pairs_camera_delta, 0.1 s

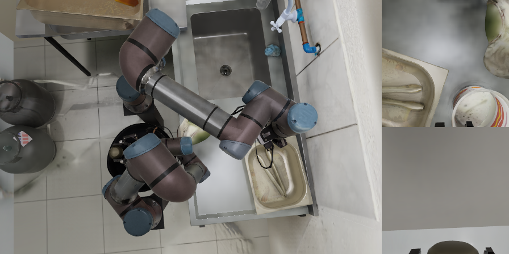R -315 107 1100, -100 10 -1, -10 -97 20, 60. L 288 21 984, 0 15 99, -47 -87 13, 20. Camera 1343, 0 -15 -99

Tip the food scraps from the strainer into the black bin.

R: position x=+12 y=-44 z=+4 rotation rx=+31.1 ry=-0.3 rz=+5.5 grip=-40 | L: position x=+0 y=+0 z=+0 grip=+1
